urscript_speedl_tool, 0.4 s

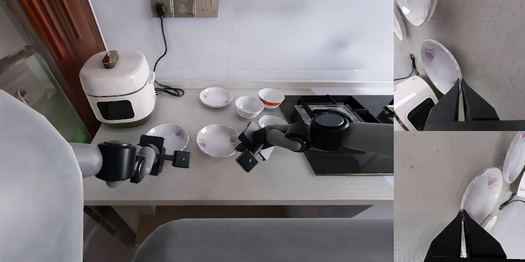R 134 449 363, -48 81 34, -66 -59 47, 2. L -119 450 333, 9 81 58, -13 58 -80, 5. Base. Camera 498, 0 71 70, 100 0 0

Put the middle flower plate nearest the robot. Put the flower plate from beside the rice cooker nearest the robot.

speedl(in_tool([0.009, 0.000, -0.005, -0.01, 0.01, -0.03]), a=5) # right
rq_move(255) # right
speedl(in_tool([0.000, 0.000, 0.000, 0.01, 0.00, 0.00]), a=5) # left
rq_move(255) # left
set_base([0.000, 0.000, 0.000])
